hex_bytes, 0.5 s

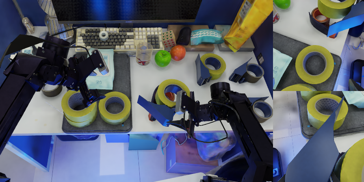R 164 703 319, -82 56 13, 16 -1 99, 41. L -87 590 370, 62 74 27, 40 0 -92, 87. Camera 858, 5 86 51, 100 -6 0

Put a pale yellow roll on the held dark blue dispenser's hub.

6A8A306E341580BA6EFFF77F7DD76477384C89100F
